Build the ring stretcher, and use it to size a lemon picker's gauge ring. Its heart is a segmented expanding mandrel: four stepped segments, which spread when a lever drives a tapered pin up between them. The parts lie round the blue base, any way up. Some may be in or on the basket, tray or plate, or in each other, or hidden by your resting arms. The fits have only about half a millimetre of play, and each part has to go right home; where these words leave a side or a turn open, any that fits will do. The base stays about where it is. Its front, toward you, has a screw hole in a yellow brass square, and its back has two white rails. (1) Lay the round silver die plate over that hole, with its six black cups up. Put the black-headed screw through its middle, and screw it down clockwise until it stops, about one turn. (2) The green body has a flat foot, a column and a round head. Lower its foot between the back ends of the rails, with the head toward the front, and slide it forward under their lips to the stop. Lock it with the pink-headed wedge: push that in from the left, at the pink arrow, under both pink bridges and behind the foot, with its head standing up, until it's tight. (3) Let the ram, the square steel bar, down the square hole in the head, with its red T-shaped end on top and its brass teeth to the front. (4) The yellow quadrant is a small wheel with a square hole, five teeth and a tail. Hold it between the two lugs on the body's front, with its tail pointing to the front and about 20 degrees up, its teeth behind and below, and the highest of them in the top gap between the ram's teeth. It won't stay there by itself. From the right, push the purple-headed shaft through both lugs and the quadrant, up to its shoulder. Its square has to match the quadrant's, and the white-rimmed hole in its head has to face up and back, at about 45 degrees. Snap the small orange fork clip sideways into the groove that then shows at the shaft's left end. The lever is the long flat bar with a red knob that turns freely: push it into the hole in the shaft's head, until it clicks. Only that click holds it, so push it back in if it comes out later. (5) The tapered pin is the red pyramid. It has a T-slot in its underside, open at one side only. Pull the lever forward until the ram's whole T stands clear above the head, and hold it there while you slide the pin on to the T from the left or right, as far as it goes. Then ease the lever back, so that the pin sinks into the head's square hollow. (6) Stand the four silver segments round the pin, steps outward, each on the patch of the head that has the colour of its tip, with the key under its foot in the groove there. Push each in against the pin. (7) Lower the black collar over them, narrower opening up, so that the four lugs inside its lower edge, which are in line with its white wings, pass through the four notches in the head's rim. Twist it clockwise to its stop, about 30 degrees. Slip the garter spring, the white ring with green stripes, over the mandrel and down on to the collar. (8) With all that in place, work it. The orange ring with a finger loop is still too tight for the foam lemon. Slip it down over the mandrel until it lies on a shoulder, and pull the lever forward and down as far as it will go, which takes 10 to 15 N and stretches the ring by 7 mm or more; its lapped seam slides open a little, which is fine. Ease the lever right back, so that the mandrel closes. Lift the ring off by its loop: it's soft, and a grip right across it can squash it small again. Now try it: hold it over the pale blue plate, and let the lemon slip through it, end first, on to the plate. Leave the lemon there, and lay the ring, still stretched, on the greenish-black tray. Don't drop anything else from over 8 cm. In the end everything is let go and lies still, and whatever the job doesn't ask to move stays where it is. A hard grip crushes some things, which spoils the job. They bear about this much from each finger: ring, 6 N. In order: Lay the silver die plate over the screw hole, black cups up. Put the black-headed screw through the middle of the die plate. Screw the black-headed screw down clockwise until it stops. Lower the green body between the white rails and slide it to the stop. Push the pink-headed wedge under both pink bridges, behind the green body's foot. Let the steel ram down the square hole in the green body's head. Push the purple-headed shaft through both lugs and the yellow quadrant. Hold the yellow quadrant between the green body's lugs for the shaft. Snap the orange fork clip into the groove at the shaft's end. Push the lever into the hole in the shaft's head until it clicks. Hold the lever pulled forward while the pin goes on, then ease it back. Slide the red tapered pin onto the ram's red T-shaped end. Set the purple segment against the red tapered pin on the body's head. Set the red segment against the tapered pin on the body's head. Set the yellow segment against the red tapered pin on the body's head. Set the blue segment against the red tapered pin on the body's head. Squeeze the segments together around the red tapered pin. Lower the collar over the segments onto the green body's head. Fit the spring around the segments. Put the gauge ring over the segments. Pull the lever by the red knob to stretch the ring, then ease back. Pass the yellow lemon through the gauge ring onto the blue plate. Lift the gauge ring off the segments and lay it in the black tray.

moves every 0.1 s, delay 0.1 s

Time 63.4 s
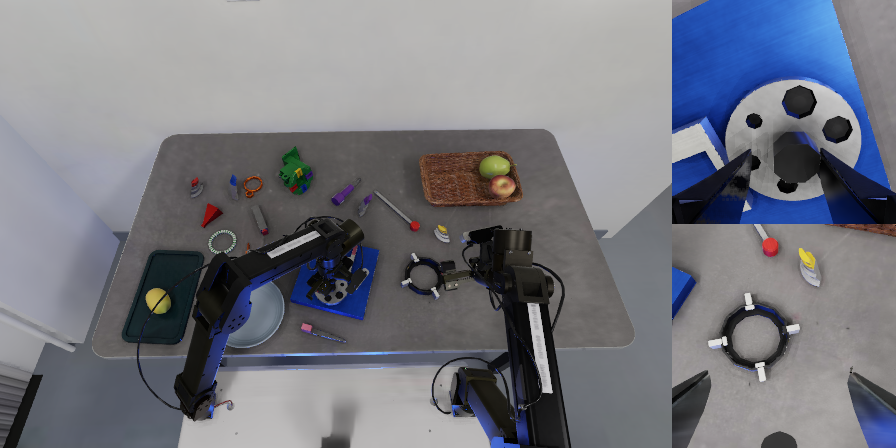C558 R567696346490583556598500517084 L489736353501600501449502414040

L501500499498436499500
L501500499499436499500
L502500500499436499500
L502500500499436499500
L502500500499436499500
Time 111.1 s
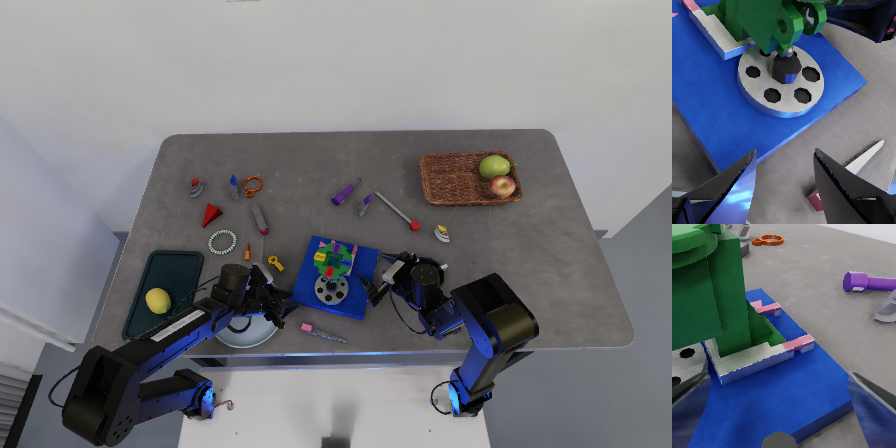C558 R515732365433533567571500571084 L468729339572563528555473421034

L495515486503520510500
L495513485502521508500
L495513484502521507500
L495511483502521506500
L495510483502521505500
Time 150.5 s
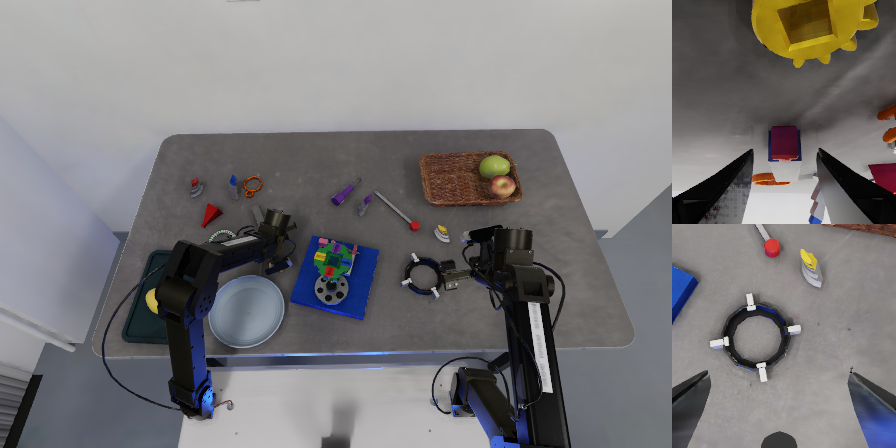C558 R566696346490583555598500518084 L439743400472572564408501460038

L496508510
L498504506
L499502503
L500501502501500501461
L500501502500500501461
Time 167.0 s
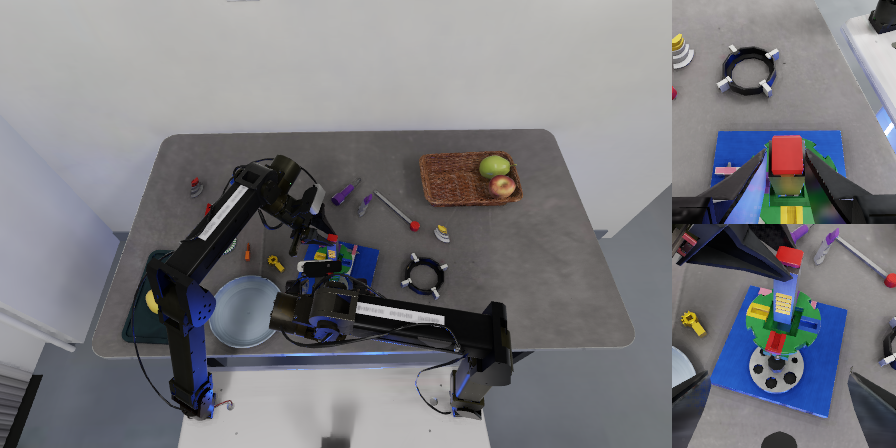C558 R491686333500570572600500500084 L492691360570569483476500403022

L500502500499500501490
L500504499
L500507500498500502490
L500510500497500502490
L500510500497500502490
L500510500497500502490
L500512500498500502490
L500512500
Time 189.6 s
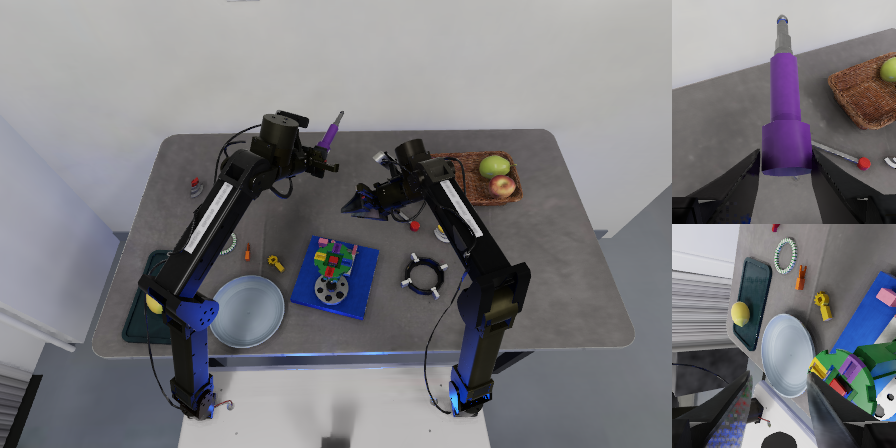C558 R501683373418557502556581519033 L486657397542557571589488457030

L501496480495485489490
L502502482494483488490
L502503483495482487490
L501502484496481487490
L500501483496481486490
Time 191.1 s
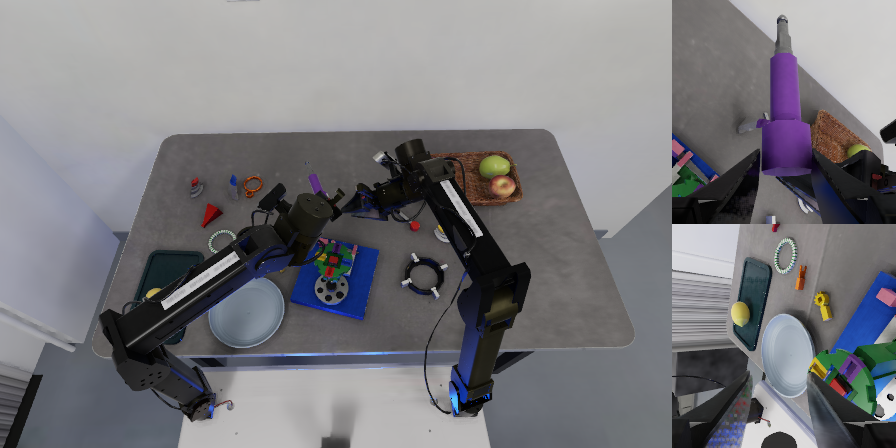C558 R501683373418557502556581519033 L488664367521551583568431525030

L488503483503483483490
L487503483503483483490
L486503483504483483490
L493507491504484483490
L500512499505485483490
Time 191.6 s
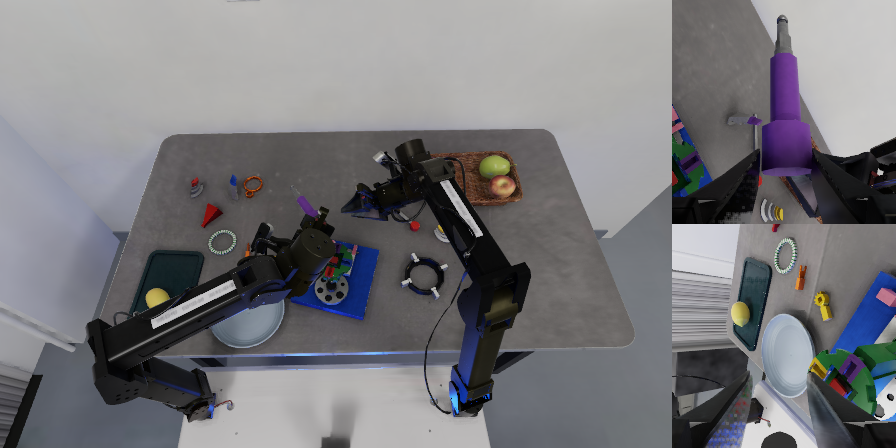C558 R501683373418557502556581519033 L485667357515545588540416536030

L510518509505487484490
L516521516504488486490
L517520517504491488490
L512517514504492490490
L506513512504492492490
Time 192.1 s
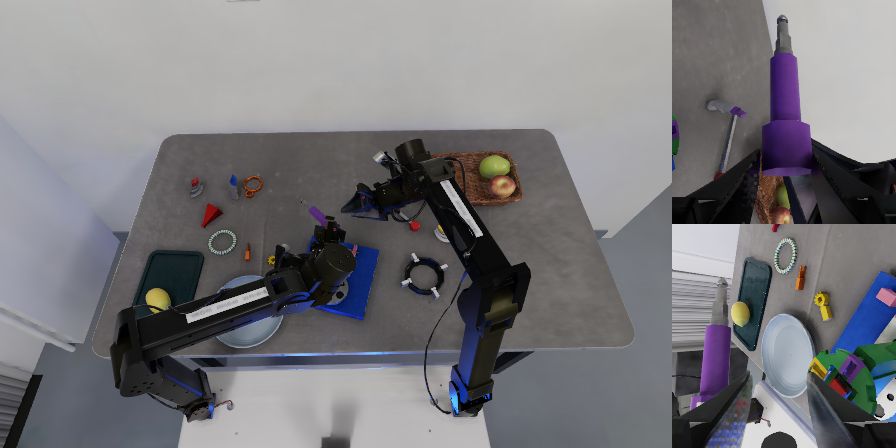C558 R501683373418557502556581519033 L493677361512538592514408536030

L503511510503493494490
L502510508503494496490
L500508507503495497490
L499506506502495498490
L498504505502496499490
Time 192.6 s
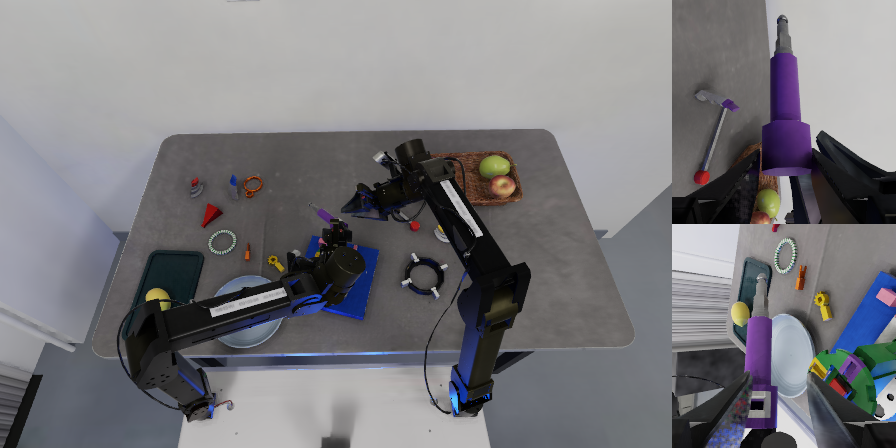C558 R501683373418557502556581519033 L497683365510534593502406534030

L497504504502496500490
L497504504502496499490
L497507504501496499490
L497507504501496500490
L496504503501497501490
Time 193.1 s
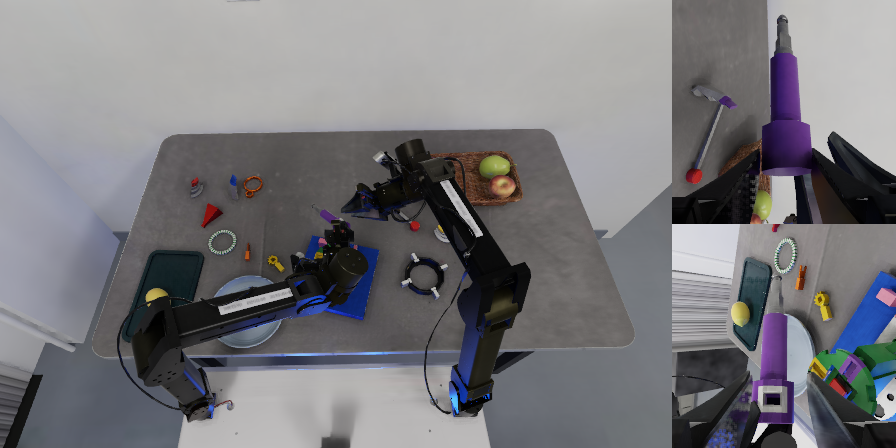C558 R501683373418557502556581519033 L498685366510533594496406533030

L495501502501497502490
L495500502501497502490
L495500501501497502490
L495500501501497502490
L495499501501498503490
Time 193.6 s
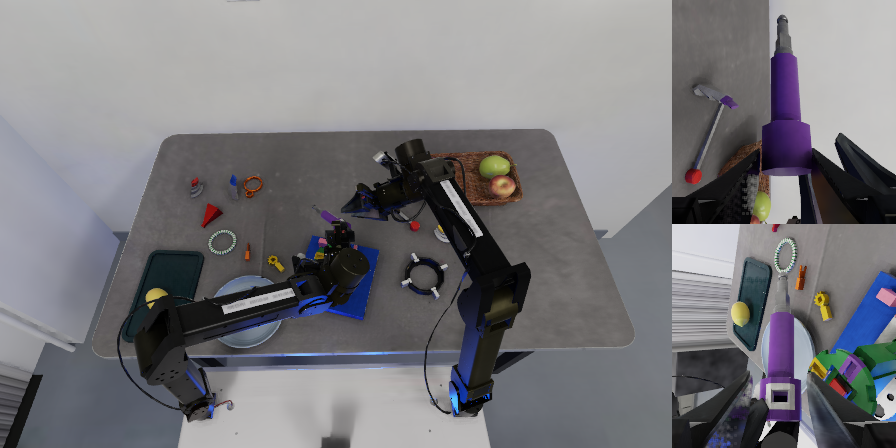C558 R501683373418557502556581519033 L499686366509533594495406533030

L495499501501498503490
L495499501501498503490
L495499501501498503490
L495499501501498503490
L495499501501498503490
L496500501
L497500501
L498500500
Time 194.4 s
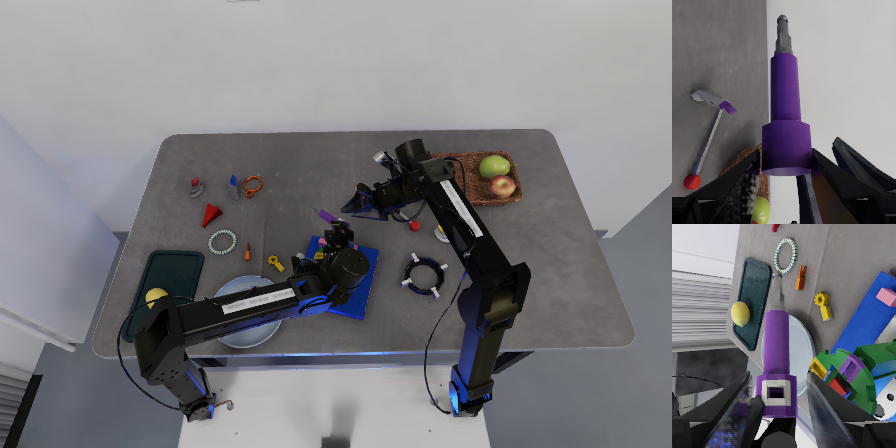C558 R501683373418557502556581519033 L498686367507532595496405532030

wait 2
R493504501501500500500
R487507501502499500500
R483509502
R484509503502500499500
R488509503
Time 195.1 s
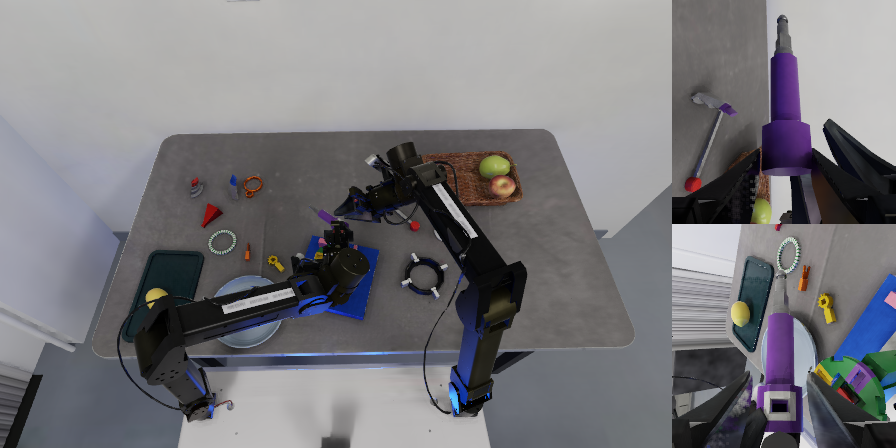C558 R496685373418557502556580521033 L497686367506532595497405532030

R490509503
R492508503
R492508503
R493508503
R495507502
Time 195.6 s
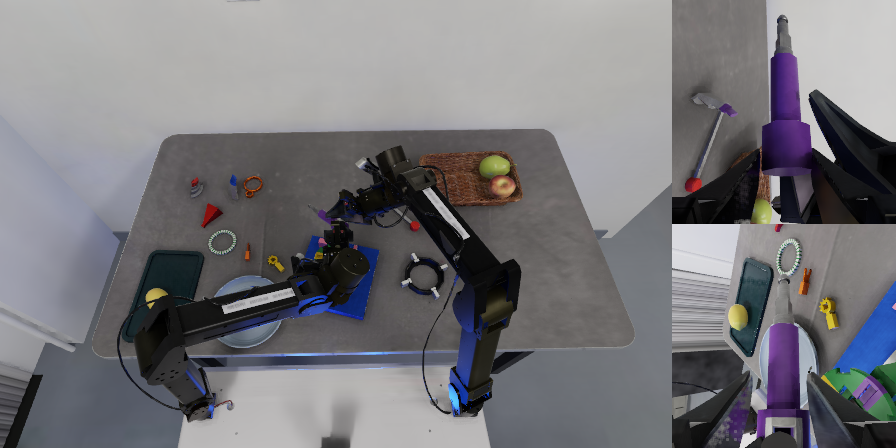C558 R492688373418557503556580522033 L497686367506532595497405532030

R495506502
R495507502
R495506502
R498505502
R499503502
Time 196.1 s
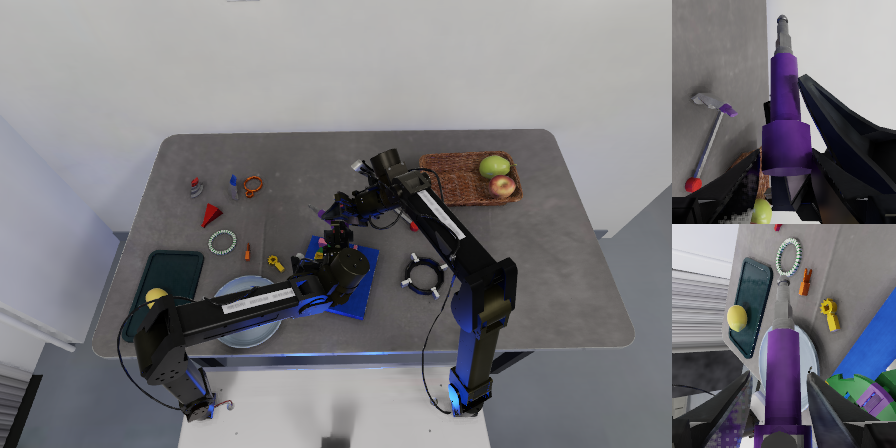C558 R490689373418557503556580522033 L497686367506532595497405532030

R500503502500501500467
R500503502500501500467
R500502501500500500474
R500502501500500500474
R500501501500500500474
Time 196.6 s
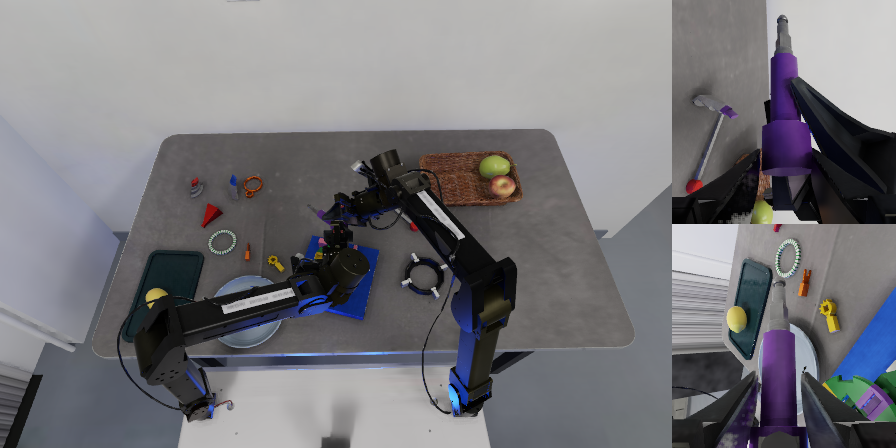C558 R489690373418557503556580521026 L497686367506532595498405532030

hold
R500501501
R500502501
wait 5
L501500500500500499514
L501500501500500499512
L500500501500500499511
R500502499
R500502499
hold
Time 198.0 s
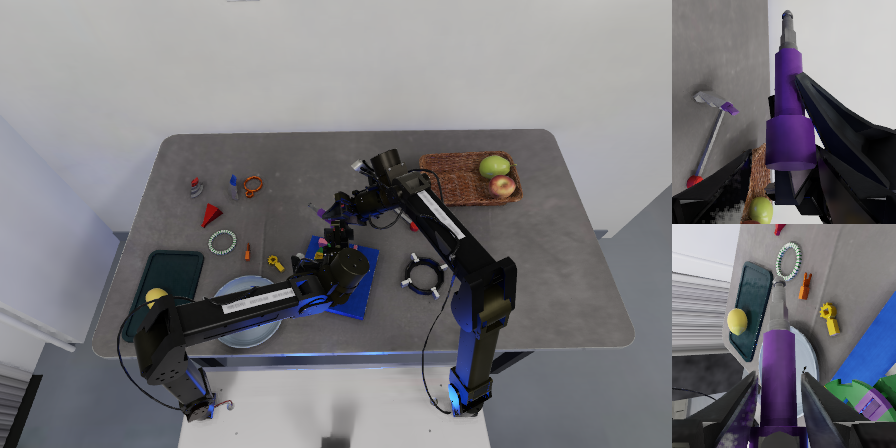C558 R489690374418557504556580522026 L498686367507532594497406533040

L498497495
R500501498 L498496491
L496494485
L494495483
L494498485499498503500
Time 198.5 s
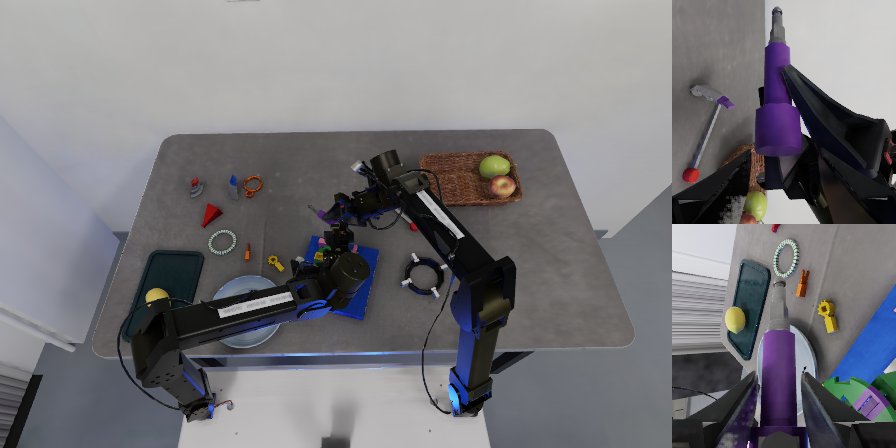C558 R490691373418557503557580521026 L498683363508531595494405531041

R500496500 L495503487498499504500
R499496500 L496504489498500504500
R499496500 L496504490498500503500
R500496501 L496504491499500503500
R500496501 L496505491499500504500
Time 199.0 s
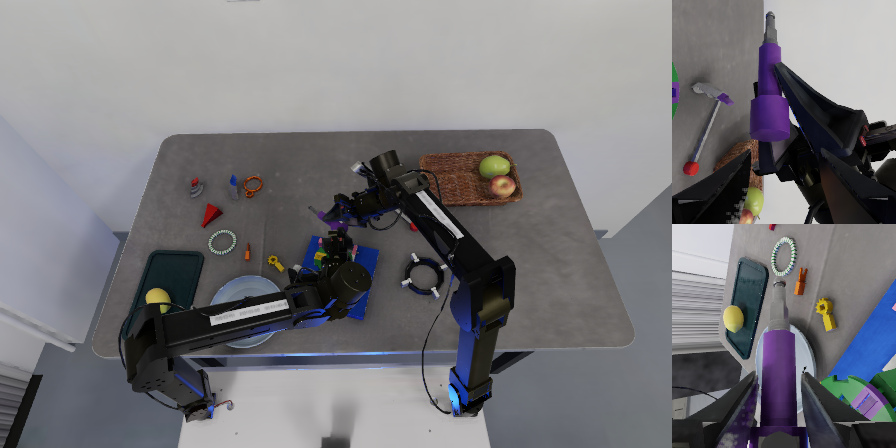C558 R490691373418558503557579521026 L497681358508531595493405531041

R500496501 L496505492499499504500
R500496501 L496506493498499504500
R500496500 L496506495498500504500
R500497500 L497506498498500504500
R500497500 L497506499499500504500
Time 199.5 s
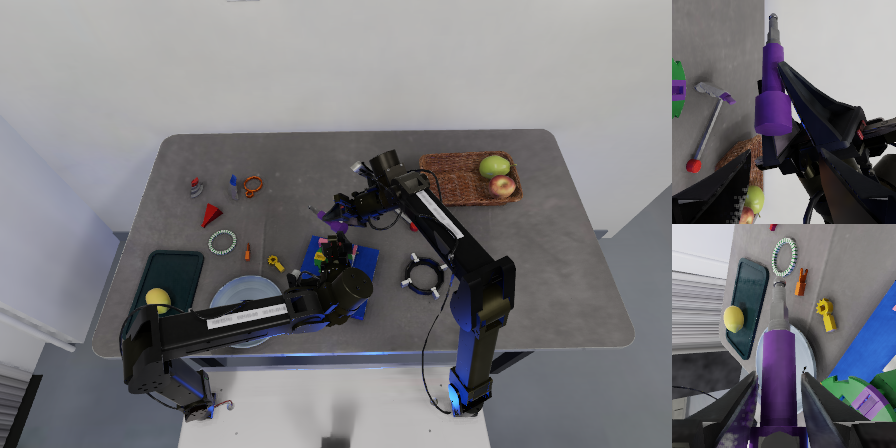C558 R490691373418558503557579521026 L497681356507531595493405531041

R500497500 L497506499499500504500
R500497500 L498506499499500504500
R500497500 L497507498499500504500
R500497500 L497507498499500504500
R500498500 L497507499498500504500
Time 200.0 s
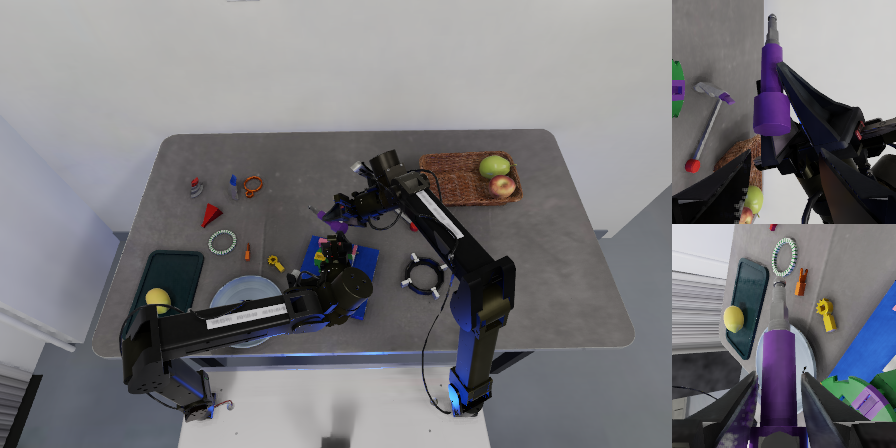C558 R490691373418558503557579521026 L497680356507530595493405531041

R500498500 L498506499498500504500
R499498500 L498506499499500504500
L498507499499500504500
L498507499499500504500
L498507499498500504500
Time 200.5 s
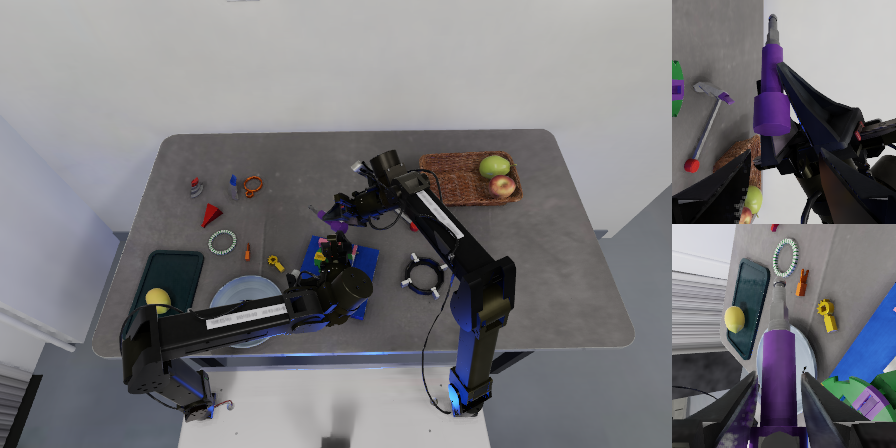C558 R490691373418557503557580521026 L497680356507530595493405531041

L498507499498500504500
L498508498498501504500
L498508498499501504500
L498508499499501504500
L498507499499500504500
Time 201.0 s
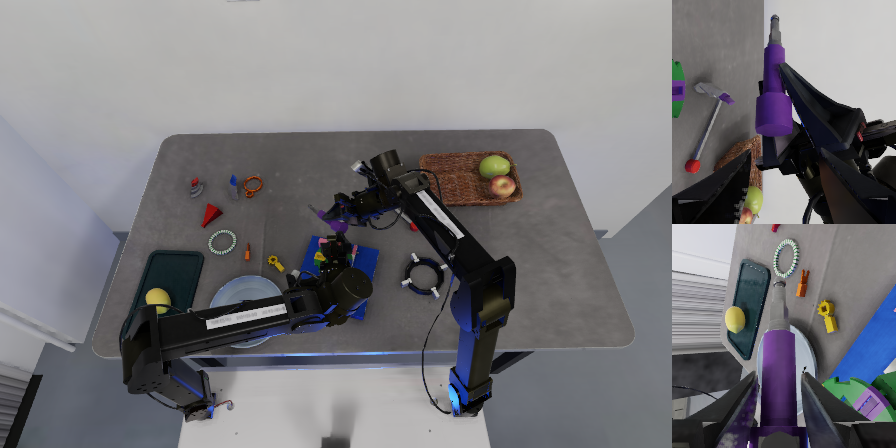C558 R490691373418557503556580521026 L497680356507530595493405531041

L498506499498500504500
L498507499498500504500
L498507499498500504500
L498508498498501504500
L498508498499501504500
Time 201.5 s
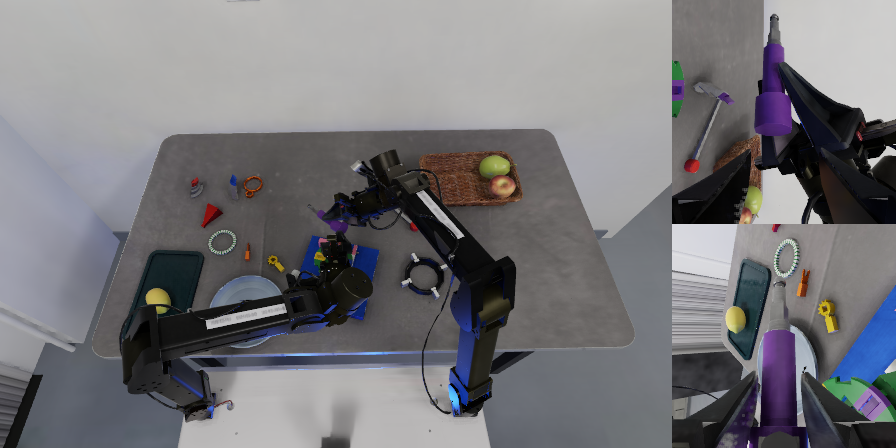C558 R489691373418557503556580521026 L497680356507530595493405531041

L499508498499501504500
L499506499498501504500
L498506499498500504500
L498507499498500504500
L499508498498501504500
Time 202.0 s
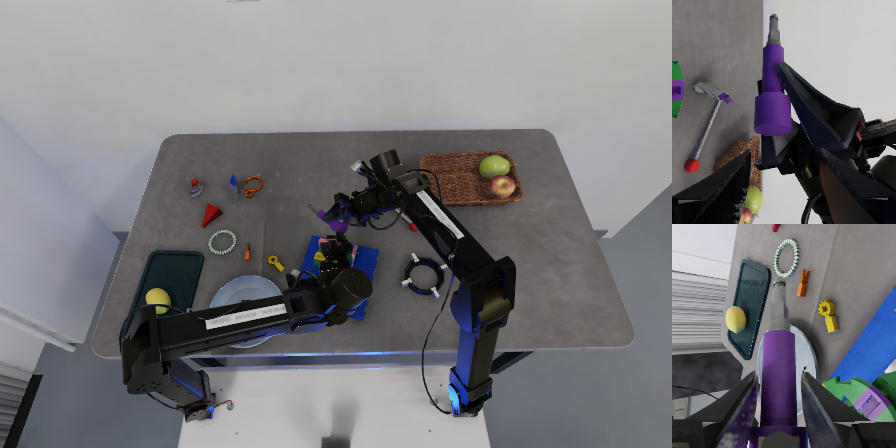C558 R489691373418557503556580521026 L497680356507530595493405531041

L499508499499501504500
R511505494501498498490 L497511502497501508500
R521509489503495496490 L495515505495502512500
R530514483504492495490 L493519508493503516500
R532517479504491495490 L492521509492504517500
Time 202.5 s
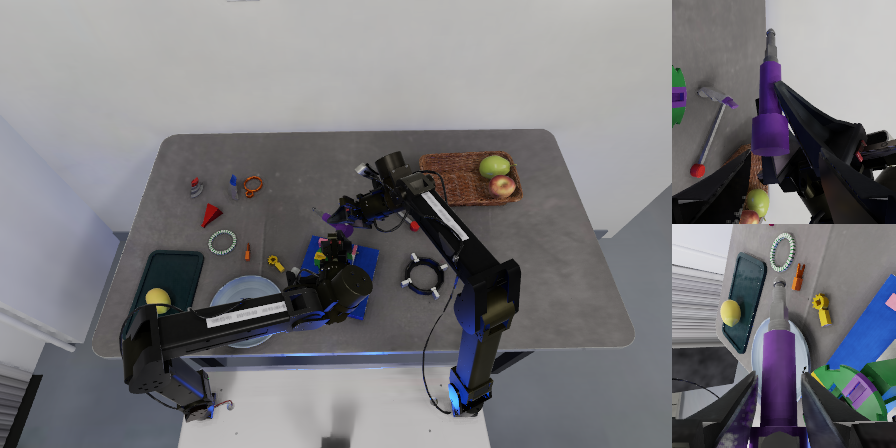C558 R494692371419559502557578525026 L496681357506533594498406533041

R530516477504490496490 L492520509492504517500
R529513475504490497490 L492521508492504517496
R529512473503490498490 L491522508491504517500
R528512472503490498490 L490521507491504517500
R526511471503489499490 L488521506490504517500
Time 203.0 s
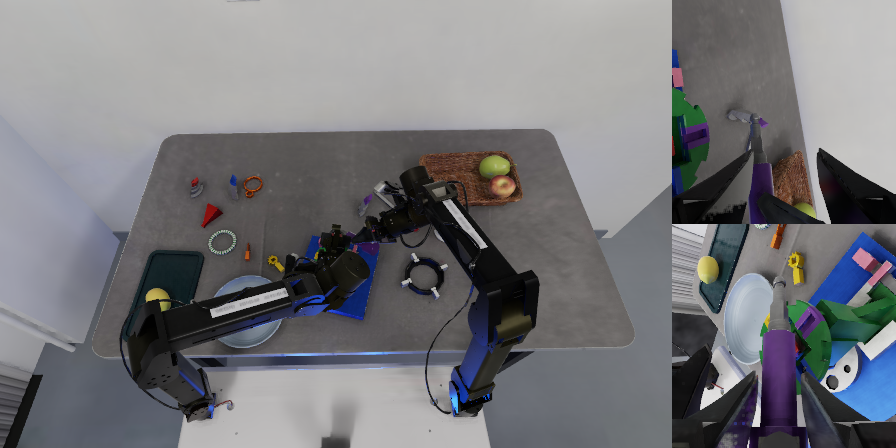C558 R508698361423563495557573538026 L493687362503542590517411541038

R525510468503489500490 L487522506490504517500
R523508469502490501490 L488522505490504516500
R522506467502490502490 L487522505489504515495
R521505465502489503490 L485522505488504516495
R518504468501490503490 L485521504489504515500
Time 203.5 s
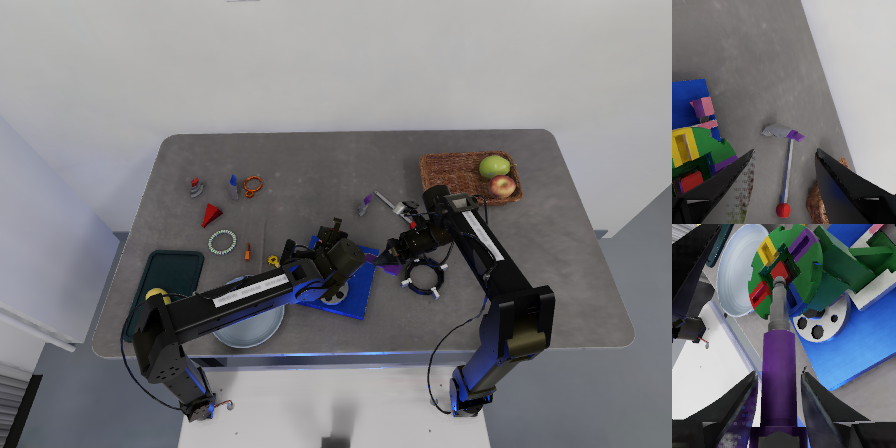C558 R519701349424563488550570551026 L488693366498553585535421551035

R516503466502490504490 L484522502488505515500
R516503463502490506490 L482523502487505516500
R512501468501492505490 L484520501488504514500
R504508481501492506490 L482521500487504514500
R498514492502491507490 L478523500484505515500
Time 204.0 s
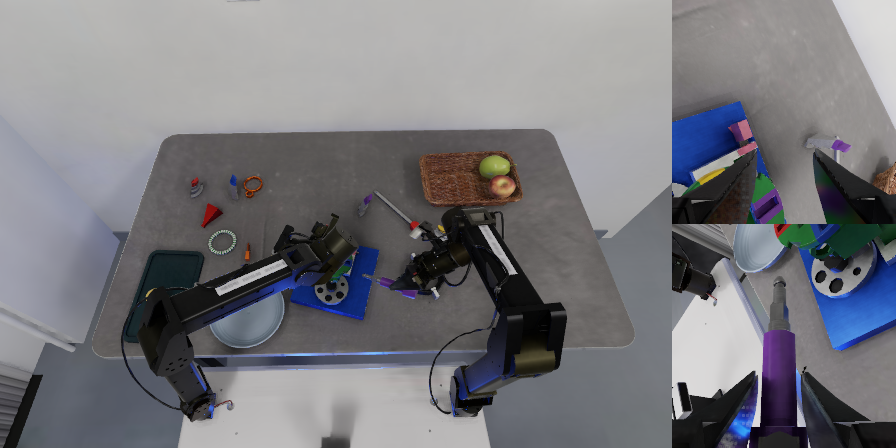C558 R527703336423560481539569561026 L482699369492564576550436559034

R492522504502492507490 L476523499484505515494
R487525514502494506490 L478522497484505514495
R485525517502495505490 L481519496485505512500
R484526516501495505490 L480518495485504512500
R483528514501495505490 L478518493484504512500
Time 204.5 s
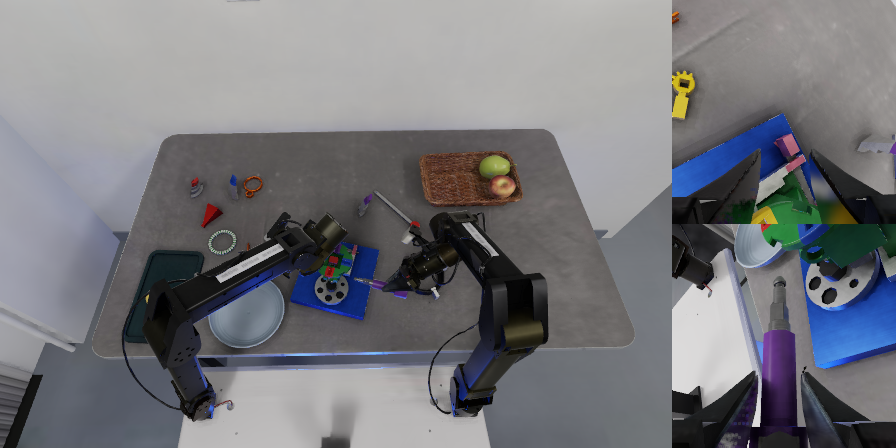C558 R522715341421556475527568568026 L474706371486576564562457566029

R484525512501496505490 L479517493485504511500
R487519507500497504490 L476518492483505510500
R490514504499498503490 L473519490480505511500
R494507500 L471519488478506511500
R498502498 L471519486477506510500
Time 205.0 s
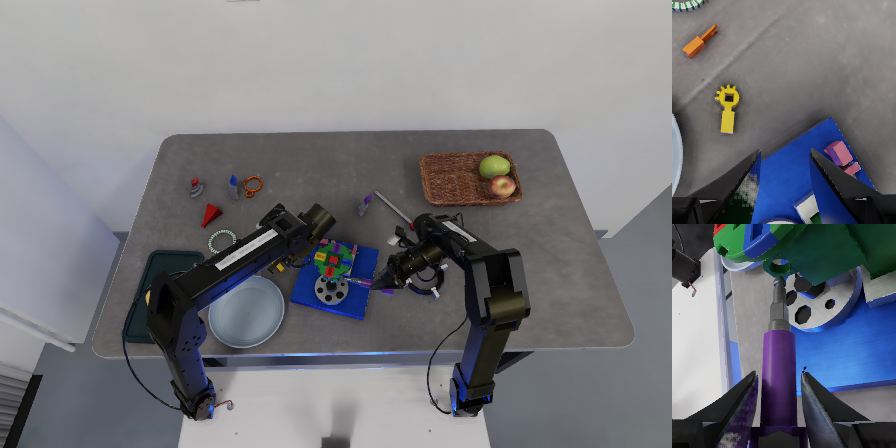C558 R516725346420553473520566572026 L465711370480586547570479568029

R499499496496500501490 L476525486480505508500
R500499495496500501490 L481532487483504506500
R500500495496500501490 L488525489488502505500
R500500494496500501490 L493522492493501503500
R500500494496500501490 L495522493496500502500
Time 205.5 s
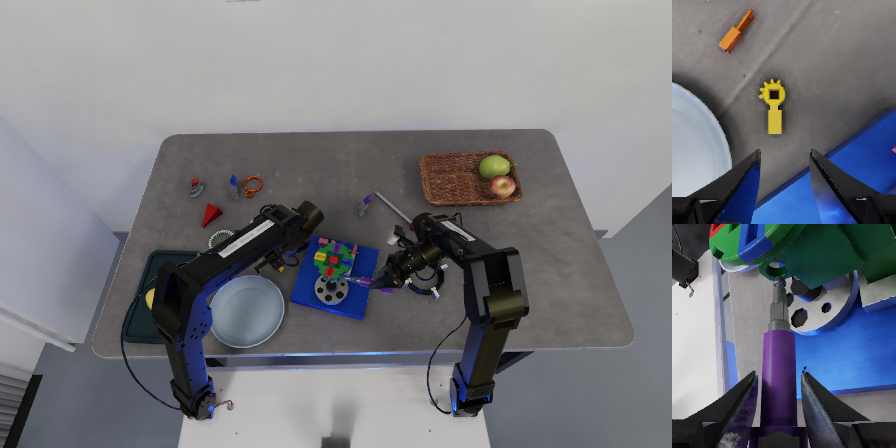C558 R516725347420553473519566573026 L458721368476592530574498567029

R500500494496500501490 L495524493496500502500
R500500494496500501490 L495521495497500502500
R500500494496500501490 L495518494497500502500
R500500496497500501490 L495515494496500502500
R500500498 L495511494496500503500
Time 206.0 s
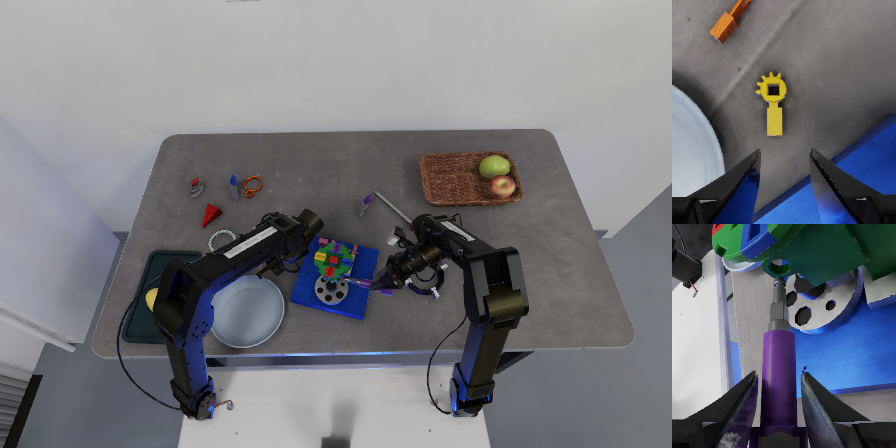C558 R516725346420552472519567571026 L458728367476592530575498566029

L495511493496500503500
L495512492496500503500
L494513492496500503500
L494513493497500503500
L495509493497500503500
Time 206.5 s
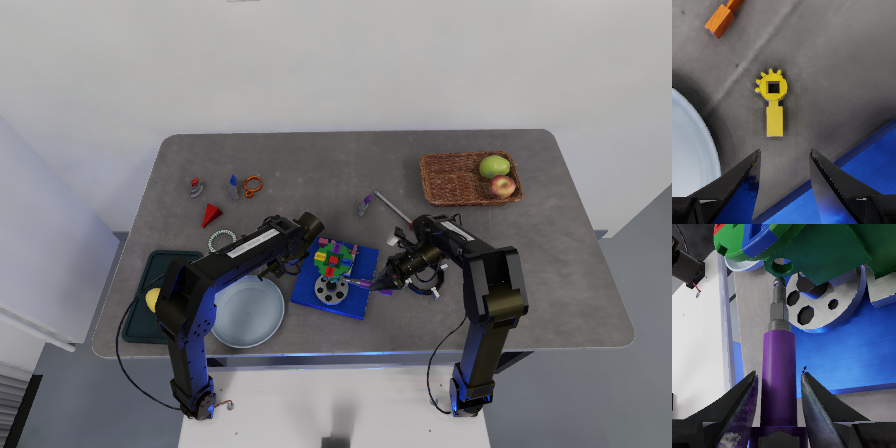C558 R516725345419552471519568571026 L458731367476593529575498566029

L495506493497500503500
L494505493496500503500
L494505493496499503500
L494505493496500503500
L494504493497500503500
L495504493497500503500
L495504493497499503500
L494503493497499503500
L494503493496499503500
L494503493496500503500
L494504493497500503500
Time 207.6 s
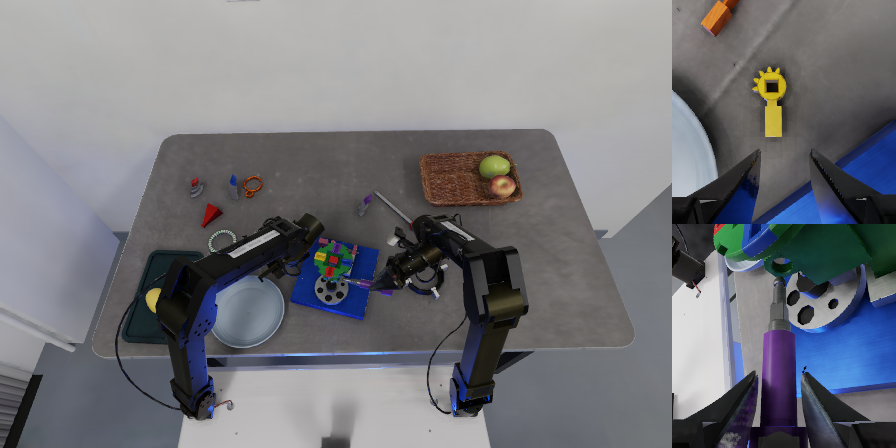C558 R516725345419552471519568571026 L458732368476593530575498566029

L494504492496500503500
L494504492496499503500
L494504493497499503500
L494504493497500503500
L494504493496500503500
L494503493496499503500
L494503493497499503500
L494504492497500503500
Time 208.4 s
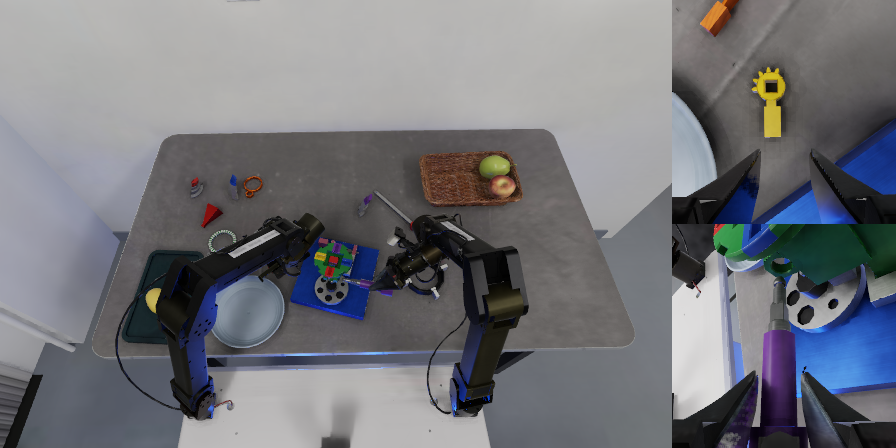C558 R516725345419552471519568571026 L458732368476593530575498566029

L494504492496500503500
L494503493496500503500
L494503493497499503500
L494504493497499503500
L494504493497499503500
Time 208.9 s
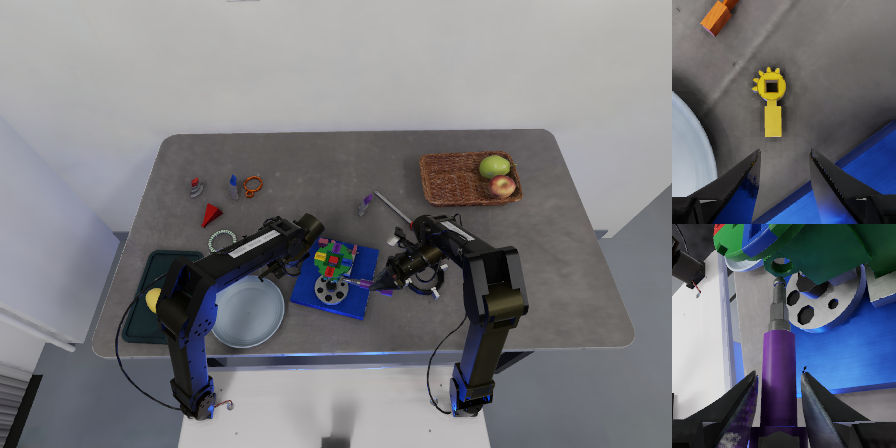C558 R516725345419552471519568571026 L458732368476593530575498566029

L491511494496500503495
L489518495496499503495
L489522499497499502500
L490523501
L491523502
L492522502
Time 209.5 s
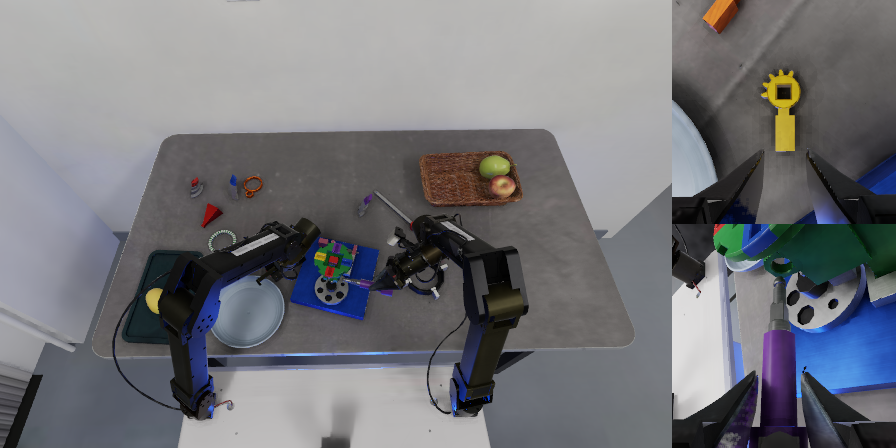C558 R516725345419552471519568571026 L455740368475593528574500567025

L494517501
L495513500
L497508498
L497506496497500501500
L497504495497500501475
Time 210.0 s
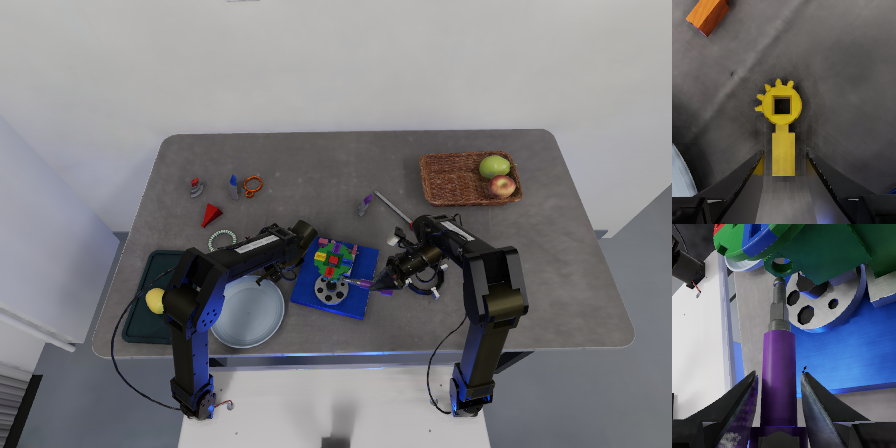C558 R516725345419552471519568571026 L454745370475593528574500567025

L497504494497500501475
L497504495497500501487
L497504495497500501487
L497504495497500501487
L497497495497500501490
L497489495497500501490
L497479495
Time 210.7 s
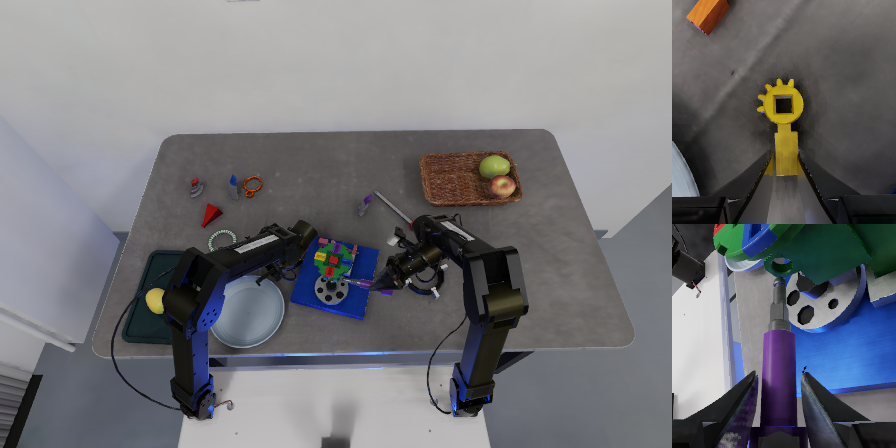C558 R516725345419552471519568571026 L453745370475593527574501567014

L497471497
L498476497
L497485496
L497494495
L498496496
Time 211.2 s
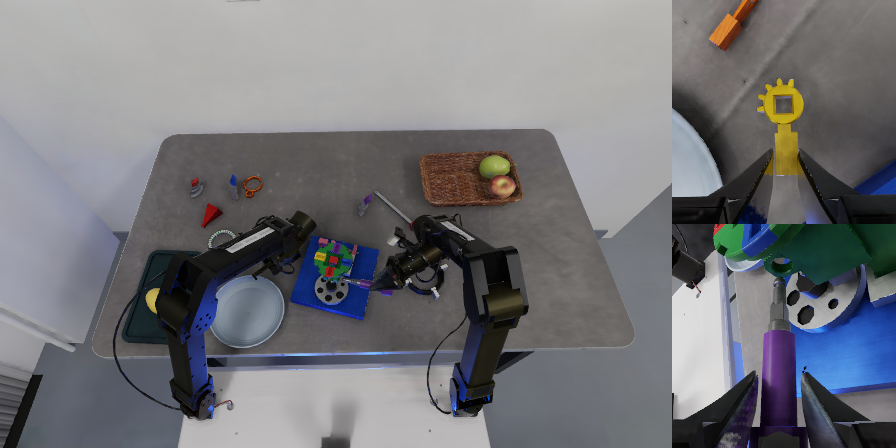C558 R516725345419552471519568571026 L453736370475593527574501567014

L499497497
L499498498
L498498498
L498498498
L499498498
L499498498
L499498498
L499498498
L498498498
L499499498
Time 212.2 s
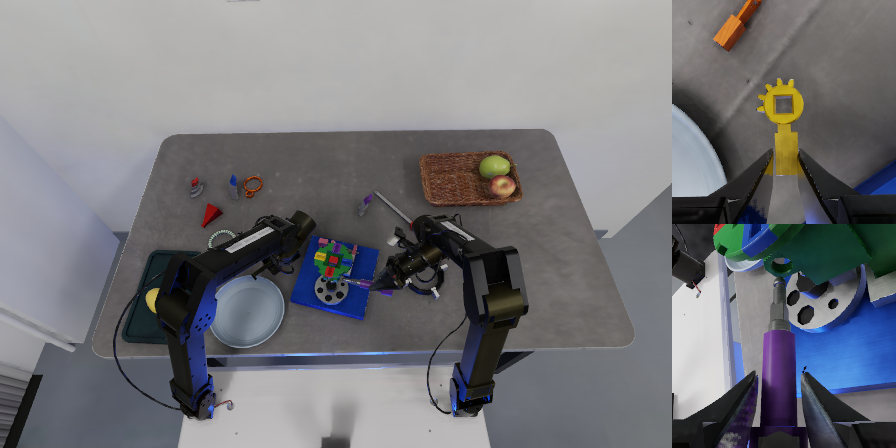C558 R516725345419552471519568570026 L453735369474593526574502567014

L499499498
L499499499
L499499499
L499499498
L499499498
L499499498
L498499498
L498499499
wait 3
L501502496500499496490
L503503494500498492490
L506504492500498486490
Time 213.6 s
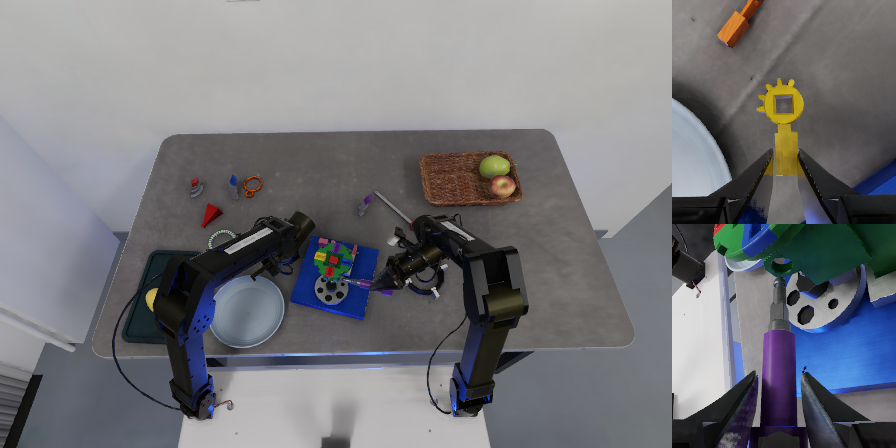C558 R516725345419552471519568570026 L453735368476594525574501567014

L508504492501497481490
L510503491502497479490
L512502492502497478490
L513500492502498478490
L514498491503499477490
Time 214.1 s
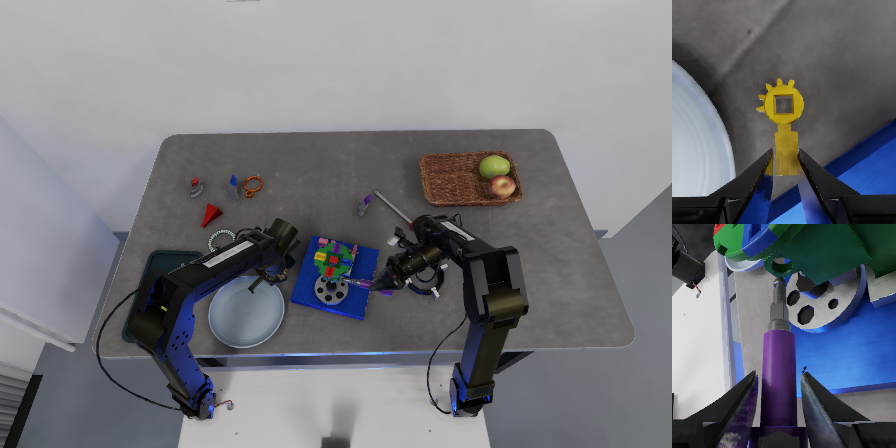C558 R516725345419552471519568570026 L456737362502597526568480570014

L514496490503500477490
L514494490503500477490
L514492490504501478490
L514491489504502478490
L513489487505503477490
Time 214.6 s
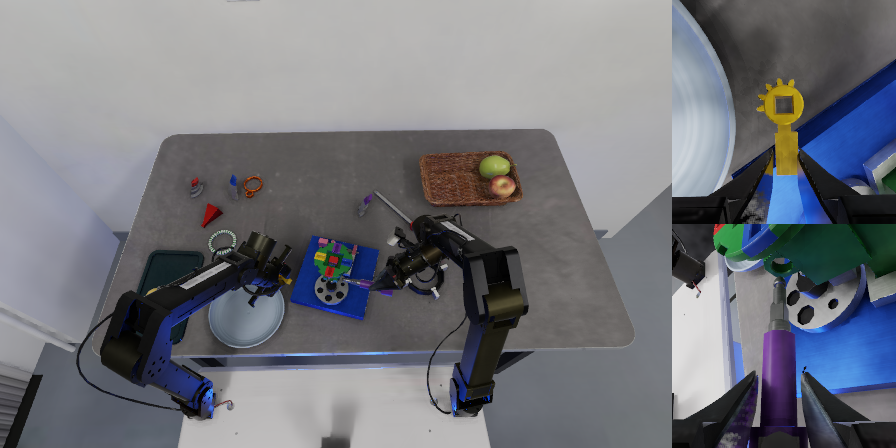C558 R516725345419552471519568570026 L460736356534590529557456570014

L512488486505504477490
L512486484506505478490
L512484483507505478490
L511483480507506478490
L510482479507507478490
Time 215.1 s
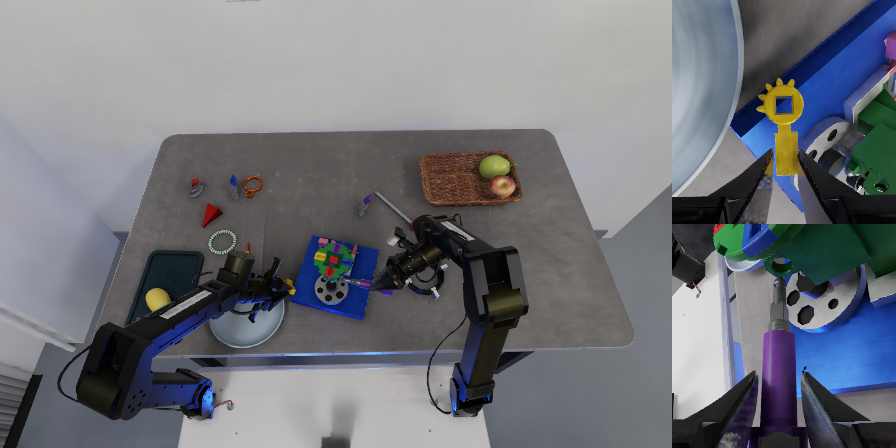C558 R516725345419552471519568570026 L464732347561572532542436564014

L509481476508509478490
L507481474509509479490
L511481479509510480490
L515480486509511481490
L522479496509511483490
